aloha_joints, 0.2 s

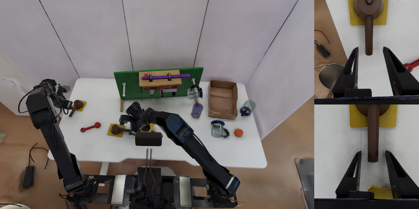R joints 52 150 -113 27 16 -26, 305 132 29, 6 50 -87, 99 -14 -2, 41. L joints 27 135 -103 45 -10 37, 417 508 81, 25 -5 -97, -21 -98 0, 41. Camera -170 -31 992, 57 2 -82, 3 -100 0
[0.466, 2.359, -1.796, 0.781, -0.181, 0.646, 0.43, 0.909, 2.613, -1.967, 0.466, 0.272, -0.450, 0.42]

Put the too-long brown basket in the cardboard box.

[0.466, 2.359, -1.796, 0.781, -0.181, 0.646, 0.43, 0.918, 2.621, -1.963, 0.441, 0.266, -0.443, 0.00]
